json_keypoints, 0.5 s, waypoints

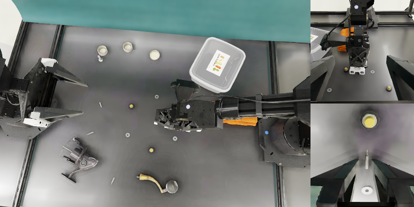R 4 -77 12, 1 1 -100, -7 -100 -1, 13. L -3 174 286, 0 -99 -11, -100 0 1, 61. Camera -118 -21 722, 26 4 -96, 10 -99 -1
{"right": {"points": [2.9, -78.5, 132.4, 4.8, -60.4, 12.6, 2.6, -93.6, 12.2]}, "left": {"points": [-2.7, 293.4, 299.1, -43.4, 174.2, 285.9, 37.2, 174.0, 285.2]}}

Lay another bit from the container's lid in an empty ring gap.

{"right": {"points": [89.7, -161.5, 221.3, 86.7, -142.3, 101.2, 93.6, -181.8, 101.4]}, "left": {"points": [-2.7, 293.3, 299.2, -43.4, 174.2, 286.1, 37.2, 174.0, 285.3]}}
